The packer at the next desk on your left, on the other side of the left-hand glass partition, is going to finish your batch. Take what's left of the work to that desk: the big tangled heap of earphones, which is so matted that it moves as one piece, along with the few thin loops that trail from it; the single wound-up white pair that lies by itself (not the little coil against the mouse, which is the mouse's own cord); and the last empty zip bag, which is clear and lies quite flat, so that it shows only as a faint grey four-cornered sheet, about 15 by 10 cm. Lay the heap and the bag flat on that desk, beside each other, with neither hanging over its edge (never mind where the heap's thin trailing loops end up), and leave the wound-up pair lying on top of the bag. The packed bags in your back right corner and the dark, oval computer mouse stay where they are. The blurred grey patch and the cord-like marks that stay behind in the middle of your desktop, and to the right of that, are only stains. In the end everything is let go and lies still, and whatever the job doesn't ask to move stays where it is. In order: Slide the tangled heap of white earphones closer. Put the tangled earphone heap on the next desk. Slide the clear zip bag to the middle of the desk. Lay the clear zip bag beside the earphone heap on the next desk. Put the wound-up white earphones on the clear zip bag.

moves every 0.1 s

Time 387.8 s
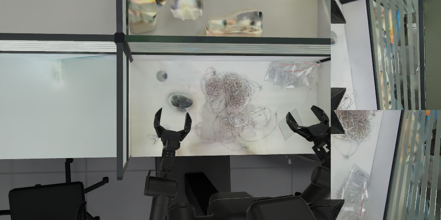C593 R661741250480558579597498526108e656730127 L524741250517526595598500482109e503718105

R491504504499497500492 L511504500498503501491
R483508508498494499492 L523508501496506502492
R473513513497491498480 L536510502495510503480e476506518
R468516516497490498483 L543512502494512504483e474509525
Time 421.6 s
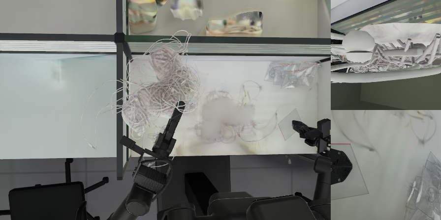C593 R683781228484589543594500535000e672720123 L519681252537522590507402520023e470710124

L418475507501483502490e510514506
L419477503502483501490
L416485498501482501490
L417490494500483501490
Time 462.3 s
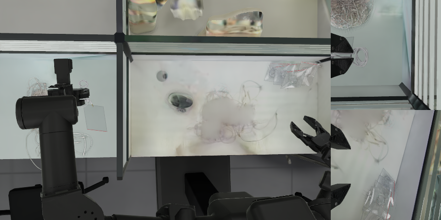C593 R669752234473571565592500539064e663721115 L432730261500598518600499503012e456641184

L494561467488498500490
L494561467488498499490
L493561467490497499490
L493561468491496500490
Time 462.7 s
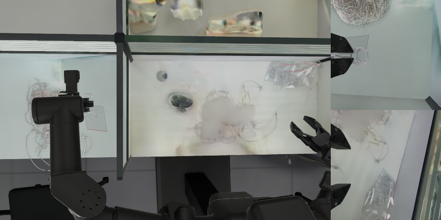C593 R669752234473571565592500539064e663721115 L430754249500600504600499506012e456649188

L493561467493495500490
L493561467494495500490
L494555471494495499490
L494549475495496499490
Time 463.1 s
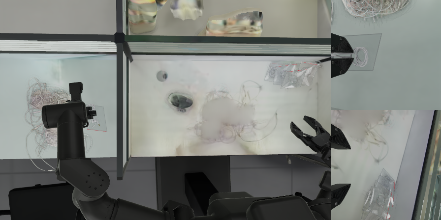C593 R669752234473571565592500539064e663721115 L427776238501600497599499513012e456658190

L496540486497498500490
L498534491
L500524498
L499518498
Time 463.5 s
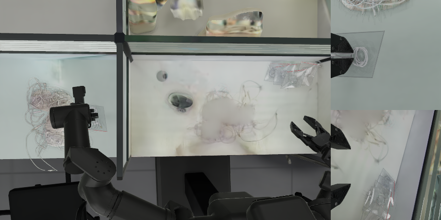C593 R669752234473571565592500539064e663721115 L427788235501600495599500514012e458665194

L499509500
L500503501
hold
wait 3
L500503501
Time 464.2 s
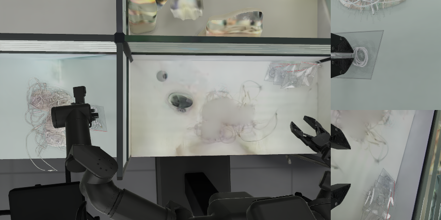C593 R669752234473571565592500539064e663721115 L426790235501600494599500514012e459667195

L500505500
L500504499500500500535
L500502499500500500535
L500501499500500500530
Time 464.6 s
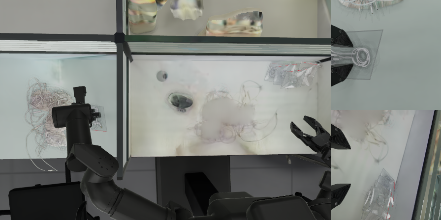C593 R669752234473571565592500539064e663721115 L426791235501600495599500514038e459668196

L500500500500500500512
hold
hold
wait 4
L500494500
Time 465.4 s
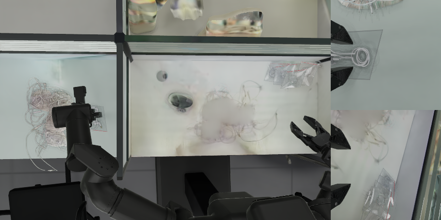C593 R669752234473571565592500539064e663721115 L427790235501600495599500514044e459667195

L500488500
L499477500500500500510
L500469500500500500510
L500459498507500502514
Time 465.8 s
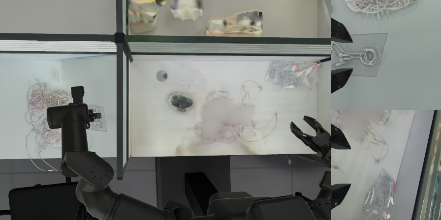C593 R669752234473571565592500539064e663721115 L426781234500600495599501514053e456663188

L501454495514500503510
L507457494516500500511
L511459503516500499508
L509465508514500499508
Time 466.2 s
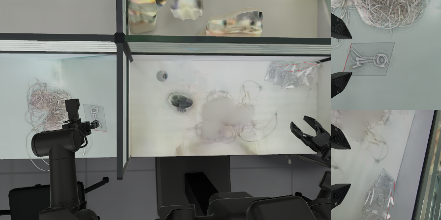C593 R669752234473571565592500539064e663721115 L426766228497599510599502514065e447670159

L508470511513500499505
L503478506509500500505
L502486501505500500500e501501486
L500493500e499493493
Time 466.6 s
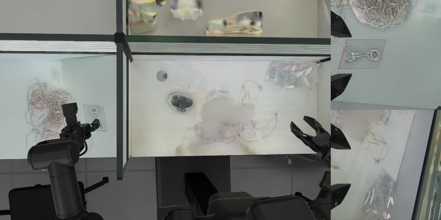C593 R669752234473571565592500539064e663721115 L428758230498598521599499514070e448679150

L498498498
hold
hold
hold
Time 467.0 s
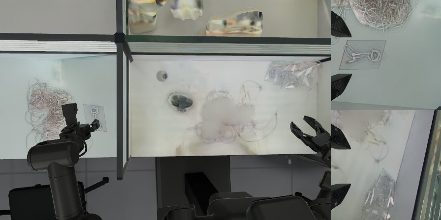C593 R669752234473571565592500539064e663721115 L428758230498598521599500514070e448678150

hold
hold
hold
hold
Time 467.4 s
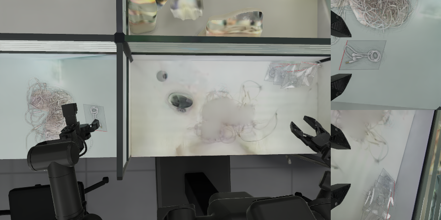C593 R669752234473571565592500539064e663721115 L427758230497598521599500514070e448678150

hold
hold
hold
hold
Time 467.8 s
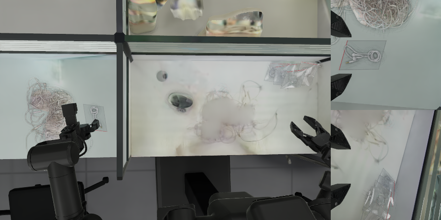C593 R669752234473571565592500539064e663721115 L427758230497598521599500514070e448678150

hold
hold
hold
